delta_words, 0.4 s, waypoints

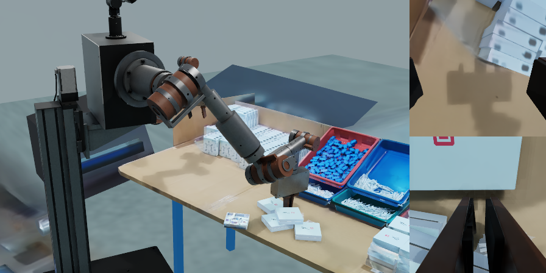R 316 875 1628, -2 100 4, 88 0 48, 7. L -37 718 2281, 23 96 13, 89 -16 -43, 72. Base. Camera 910, 0 34 94, 100 0 0

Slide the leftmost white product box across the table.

R left 15 down 10 away 15 tipaway 2 ccw 3 tipleft 1 open 22 L right 0 tipaway 0 close 1 B500500500
